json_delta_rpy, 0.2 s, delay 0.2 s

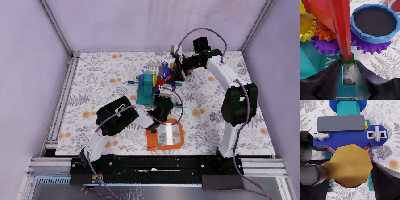R 417 -78 204, 11 86 -49, 99 -11 3, 64. L 377 -37 71, 98 -8 -17, -9 -100 -5, 22. Camera -194 15 965, 51 2 -86, 1 -100 -1

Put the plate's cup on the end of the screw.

{"right": {"position": {"x": -0.5, "y": 0.7, "z": -0.6}, "rotation": {"roll": -0.1, "pitch": -0.2, "yaw": -0.1}, "grip": 0.27}, "left": {"position": {"x": -0.1, "y": -0.3, "z": 0.5}, "grip": 0.00}}
